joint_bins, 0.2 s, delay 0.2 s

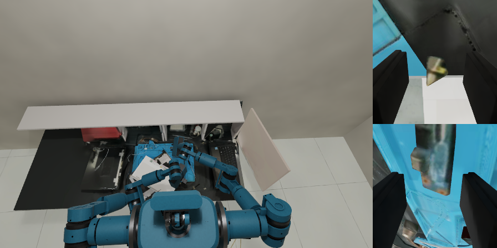R joints 146 -105 15 48 39 -55 -19, 590 45 27, 38 37 -85, -92 17 -34, 34. L joints -112 -109 163 -90 -23 108 41, 318 -8 42, -8 -11 -99, -84 55 1, 37. Camera -85 -18 1400, 54 -3 -84, -4 -100 1

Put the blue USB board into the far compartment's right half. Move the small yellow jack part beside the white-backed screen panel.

128 128 127 128 129 128 128 117 135 124 122 129 138 133 136 128
